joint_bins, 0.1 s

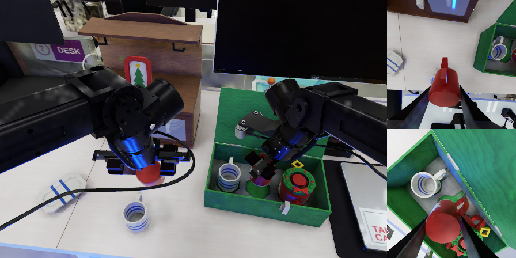R joints 24 106 86 -56 -6 -25, 362 -124 101, 17 20 -96, 76 -65 0, 54. L joints -37 93 83 -69 -8 -40, 278 120 157, 24 -1 -97, 7 -100 3, 54. Camera -17 -6 607, 68 8 -72, 12 -99 0

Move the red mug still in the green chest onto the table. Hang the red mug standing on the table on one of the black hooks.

135 124 132 120 130 133 127 134 122 125 138 123 138 125
